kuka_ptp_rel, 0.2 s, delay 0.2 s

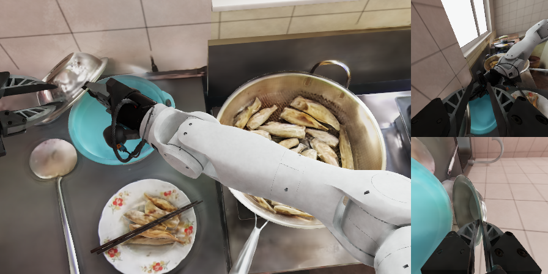R joints -35 -79 6 -73 -35 8 -3, 529 246 190, 56 82 -11, 4 10 99, 6. L joints 40 3 -31 -100 -65 -6 -52, 434 255 311, 45 -81 -38, -89 -40 -21, 34. Camera 113 21 801, 44 -1 -90, -2 -100 0

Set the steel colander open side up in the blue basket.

R: PTP_REL {A1 -3.58, A2 4.88, A3 5.22, A4 -8.72, A5 4.29, A6 1.14, A7 3.42}
R: GRIP(0.0)
L: PTP_REL {A1 0.13, A2 3.05, A3 1.49, A4 -3.08, A5 -2.57, A6 -2.05, A7 1.87}
L: GRIP(34.0)
